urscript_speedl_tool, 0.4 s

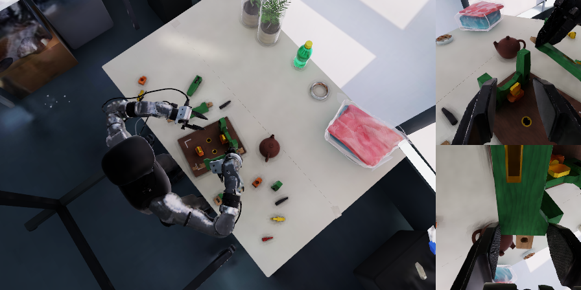R 63 1137 267, 14 85 51, -38 -42 82, 44. L -62 1088 377, 94 25 -23, -26 8 -96, 36. Camera 1257, -1 97 26, 100 1 0

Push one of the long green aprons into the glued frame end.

speedl(in_tool([-0.009, 0.174, 0.010, -0.93, -0.41, 0.02]), a=5) # right
rq_move(255) # right
speedl(in_tool([0.016, 0.007, 0.029, 0.31, 0.24, -0.82]), a=5) # left
rq_move(145) # left
